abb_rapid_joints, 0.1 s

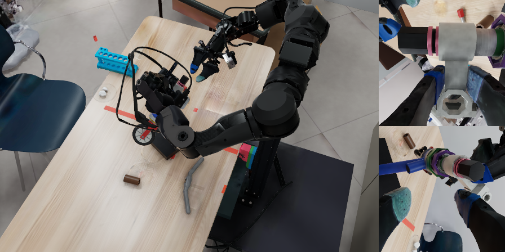R joints 40 58 -70 75 -27 -9 54, 293 -84 223, 19 95 -26, 30 20 93, 43. L joints -69 -29 72 70 70 -8 -63, 350 -3 248, 0 -68 -73, 34 69 -64, 20. Camera -20 739 1240, 21 -52 -83, -93 -38 0
T_ROB_R: MoveAbsJ [40.5,57.6,-69.9,75.4,-26.6,-9.1,54.2], vmax, fine, tool0;
T_ROB_R: g_MoveTo 42.6;
T_ROB_L: MoveAbsJ [-68.7,-28.9,72.4,70.3,69.8,-8.2,-63.4], vmax, fine, tool0;
T_ROB_L: g_MoveTo 19.8;

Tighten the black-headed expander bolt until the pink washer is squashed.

T_ROB_R: MoveAbsJ [46.8,64.4,-69.2,87.8,-35.8,-5.1,50.1], vmax, fine, tool0;
T_ROB_R: g_MoveTo 43.2;
T_ROB_L: g_MoveTo 0.0;
